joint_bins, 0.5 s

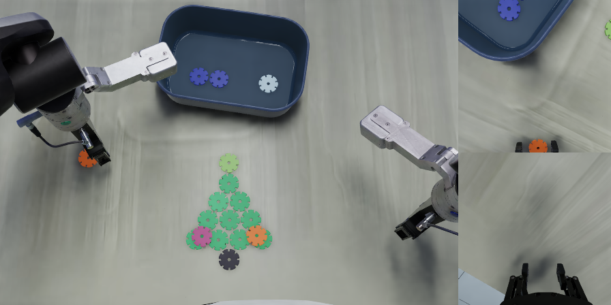R joints 107 72 -129 -124 112 64 -29, 274 -268 78, 0 0 -100, 64 -77 0, 43. L joints -104 37 134 -93 -80 52 -16, 406 219 44, 1 0 -100, -87 -49 -1, 43. Camera 149 2 858, 28 0 -96, -1 -100 -1

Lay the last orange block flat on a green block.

128 128 128 128 128 128 128 157 137 142 121 123 143 130 127 160
